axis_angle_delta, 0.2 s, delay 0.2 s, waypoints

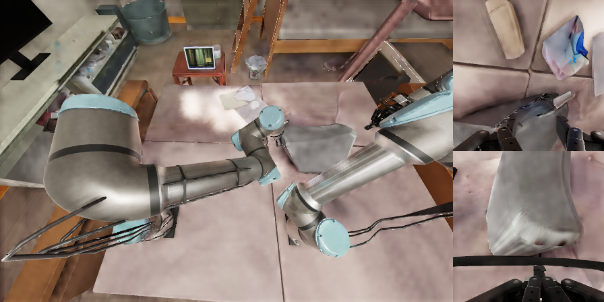R 511 -746 172, -19 39 -90, 98 7 -17, 1. L 445 -246 175, 33 -39 -86, 94 22 26, 57. Camera 69 -1 766, 42 4 -91, 4 -100 -2

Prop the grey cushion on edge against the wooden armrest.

right position: 0.0 0.0 -4.0; rotation: 0.85 0.15 -0.50 0.2; gripper: 0.0
left position: 0.0 0.0 -4.5; rotation: 0.35 0.71 0.61 0.2; gripper: 5.7
